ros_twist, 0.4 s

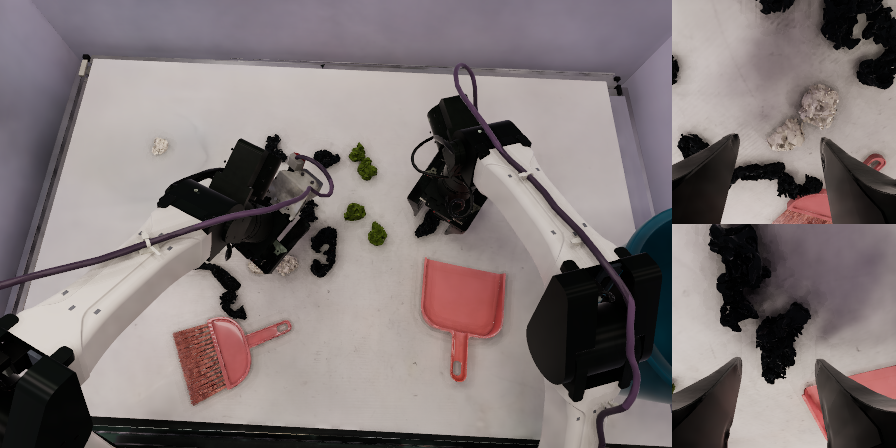R 428 -169 31, 11 -7 -99, -54 -84 0, 57. L 354 128 61, 24 -24 -94, -65 -76 2, 65. Camera 147 2 763, 34 1 -94, 4 -100 1

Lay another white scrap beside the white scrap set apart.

right_twist: {linear: {x: 0.001, y: 0.002, z: 0.045}, angular: {x: 0.00, y: -0.01, z: 0.00}}
right_gripper: {position: 0.065}
left_twist: {linear: {x: -0.027, y: -0.030, z: -0.002}, angular: {x: 0.02, y: 0.03, z: -0.03}}
left_gripper: {position: 0.065}
